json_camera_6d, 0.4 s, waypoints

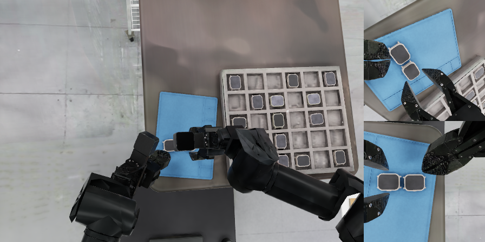R 28 75 965, -37 13 92, -7 -99 11, 44. L -50 106 944, 38 -18 91, 82 52 -25, 0. Camera 843, 14 -12 -98
{"right": {"position": [0.028, 0.075, 0.965], "rotation": [-0.924, 0.022, -0.381, -0.070, -0.991, 0.113], "gripper": 0.044}, "left": {"position": [-0.050, 0.106, 0.944], "rotation": [0.423, -0.838, -0.344, 0.820, 0.515, -0.247], "gripper": 0.000}}

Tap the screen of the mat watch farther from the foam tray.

{"right": {"position": [0.028, 0.075, 0.965], "rotation": [-0.924, 0.023, -0.382, -0.071, -0.991, 0.113], "gripper": 0.043}, "left": {"position": [-0.039, 0.080, 0.969], "rotation": [0.422, -0.837, -0.349, 0.820, 0.517, -0.247], "gripper": 0.000}}
